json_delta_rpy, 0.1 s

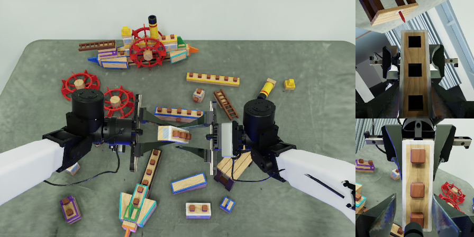R 307 -13 186, 10 98 -17, 90 -2 43, 39. L 298 9 214, 5 -98 -18, 90 -4 43, 31. Camera -7 -8 715, 57 0 -82, 1 -100 0

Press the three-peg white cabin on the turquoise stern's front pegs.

{"right": {"position": {"x": -0.3, "y": -0.2, "z": 0.0}, "grip": 0.00}, "left": {"grip": 0.00}}
